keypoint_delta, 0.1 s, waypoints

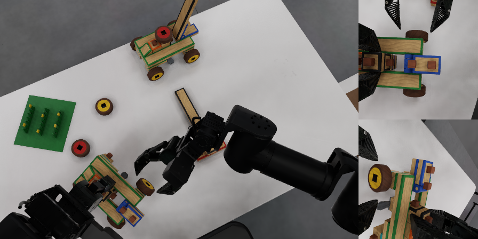R -84 921 125, -59 72 -36, -75 -32 58, 67. L -186 882 99, 17 94 29, -63 33 -71, 31. Camera 1004, 0 95 31, 100 0 0

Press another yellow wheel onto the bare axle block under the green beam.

R521475513505500497498498502 L499501499520489524481509480
